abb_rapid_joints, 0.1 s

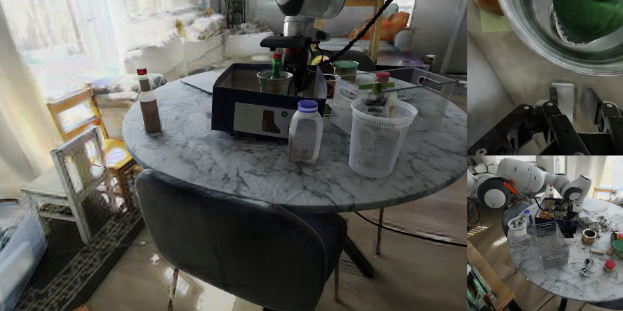R joints -19 65 -1 -50 13 107 69, 720 -211 35, -8 24 -97, 99 -7 -10, 36. Camera 284 565 358, 57 -65 -51, -76 -64 -3
MoveAbsJ [-19.2,64.9,-1.2,-50.1,12.8,106.6,69.4], vmax, fine, tool0;
g_MoveTo 35.6;

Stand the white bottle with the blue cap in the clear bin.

MoveAbsJ [-19.3,56.1,-1.6,-56.0,12.7,103.6,69.5], vmax, fine, tool0;
g_MoveTo 35.7;
